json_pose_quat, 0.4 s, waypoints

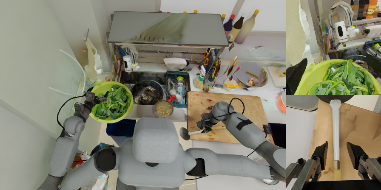R 267 -352 77, -1 7 -100, 97 25 1, 39. L 421 334 315, 93 -24 -28, -25 -97 -1, 100. Camera -136 27 1216, 50 4 -86, 6 -100 -1
{"right": {"position": [0.267, -0.352, 0.077], "rotation": [0.024, -0.614, -0.789, -0.023], "gripper": 0.039}, "left": {"position": [0.421, 0.334, 0.315], "rotation": [0.074, 0.792, -0.105, 0.597], "gripper": 0.100}}

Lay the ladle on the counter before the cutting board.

{"right": {"position": [0.266, -0.347, 0.040], "rotation": [0.026, -0.610, -0.792, -0.019], "gripper": 0.040}}
